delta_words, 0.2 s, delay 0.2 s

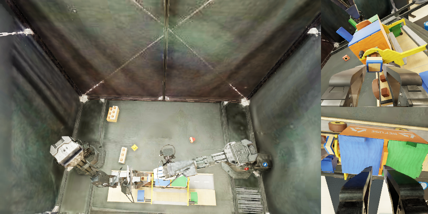R 44 1040 108, 0 100 0, 99 0 10, 17. L -80 1127 104, 97 23 7, -5 47 -88, 30. Camera 1240, 0 90 44, 100 0 0

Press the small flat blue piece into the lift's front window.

R left 30 up 2 away 7 ccw 17 tipleft 1 close 7 L up 3 near 1 tipnear 1 close 30
